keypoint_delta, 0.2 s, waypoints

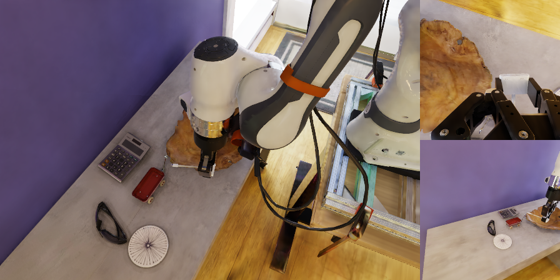R -5 621 321, -4 99 -11, -20 -11 -97, 37. Camera 754, 0 84 55, 100 0 0

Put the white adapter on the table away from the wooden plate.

R478537428509497479518508553
